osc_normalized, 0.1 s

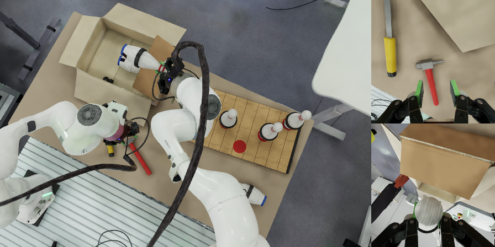R 663 65 251, 32 66 -67, -91 2 -42, 26. L 390 90 88, -1 -17 -99, 80 -60 9, 46. Camera 372 -188 1262, 15 9 -99, 44 -90 -1

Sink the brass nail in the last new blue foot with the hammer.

[0.000, 0.000, 0.000, 0.000, 0.000, 0.000, 1.00, -0.061, -0.062, -0.029, 0.058, 0.001, 0.030, -0.12]
